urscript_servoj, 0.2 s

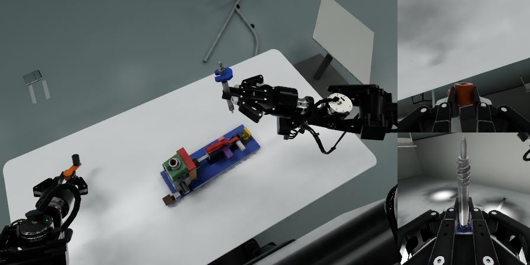R joints 49 -45 17 95 75 26 -10, 441 -68 306, 57 82 8, -82 57 5, 15. L joints -68 46 27 -57 -98 -9 9, 524 406 84, 74 -14 -66, 36 91 21, 27. Camera 136 167 847, 40 -20 -89, -45 -89 0
servoj([0.8623, -0.7781, 0.2882, 1.6595, 1.3098, 0.4468, -0.1722]) # right
rq_move(212) # right
servoj([-1.1834, 0.8088, 0.4753, -0.9992, -1.7167, -0.1558, 0.1533]) # left
rq_move(175) # left

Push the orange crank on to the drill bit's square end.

servoj([0.8700, -0.7819, 0.2828, 1.6796, 1.2616, 0.4486, -0.1355]) # right
rq_move(255) # right
servoj([-1.2286, 0.8503, 0.4736, -1.0871, -1.7088, -0.1459, 0.1332]) # left
rq_move(255) # left
